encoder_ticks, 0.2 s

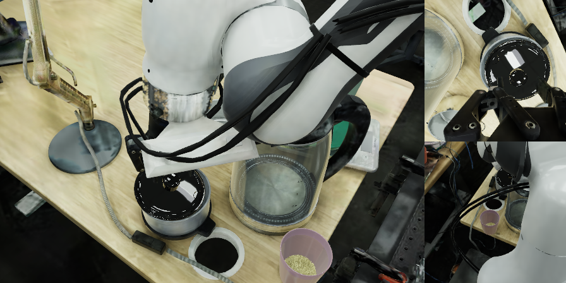R joints 11 13 19 -130 -13 149 76, 495 284 110, 14 2 -99, 57 82 10, 55. Camera 217 539 587, 42 -53 -74, -79 -61 0
2173,2191,2268,574,1899,3742,2910,55

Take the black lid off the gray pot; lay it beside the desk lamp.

2178,2206,2262,576,1887,3755,2919,55
